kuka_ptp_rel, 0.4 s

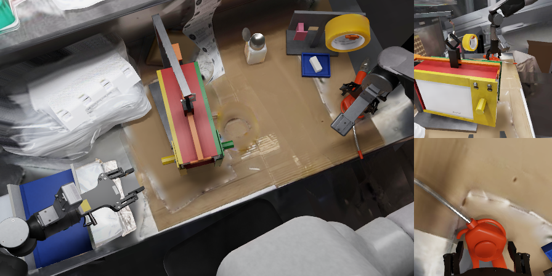R joints -70 85 42 -104 -19 -2 62, 285 -485 22, 7 -14 -99, 95 32 2, 70. L joints -87 70 124 -94 -64 -28 -53, 355 144 158, 3 -94 -35, -100 -1 -6, 41. Camera 135 75 1077, 24 -13 -96, -49 -87 0

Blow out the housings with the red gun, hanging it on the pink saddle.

R: PTP_REL {A1 -0.71, A2 1.36, A3 -1.16, A4 1.02, A5 0.54, A6 0.51, A7 -1.95}
R: GRIP(70.4)
L: GRIP(42.4)
